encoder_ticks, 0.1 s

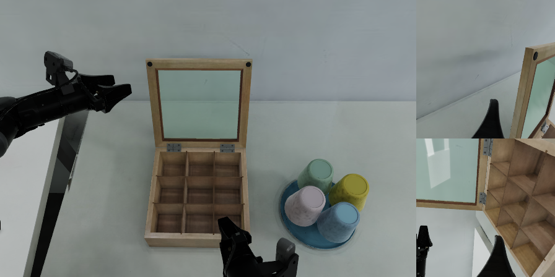R joints 94 89 -31 93 -61 53, 178 -26 147, 86 31 -41, -41 -5 -91, 59. L joints 12 104 -74 92 -63 -92, 468 199 264, 59 -76 -26, -68 -65 35, 69. Camera 3 5 763, 55 0 -84, -1 -100 -1
3119,3055,1690,3102,1357,2646,59,2186,3228,1203,3096,1330,1001,69

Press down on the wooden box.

3127,3031,1672,3095,1305,2636,60,2200,3216,1220,3101,1333,994,70
